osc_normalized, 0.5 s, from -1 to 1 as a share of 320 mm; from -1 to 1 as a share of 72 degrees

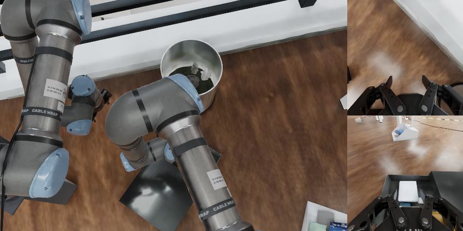R 380 -166 52, -6 -67 -74, -100 8 1, 72. L 350 290 127, 0 -1 -100, 100 -9 0, 88. Camera 121 -185 1597, 24 13 -96, 49 -87 0

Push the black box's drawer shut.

[0.002, 0.012, 0.070, -0.001, -0.003, 0.002, -0.99, 0.000, 0.000, 0.000, 0.000, 0.000, 0.000, -1.00]
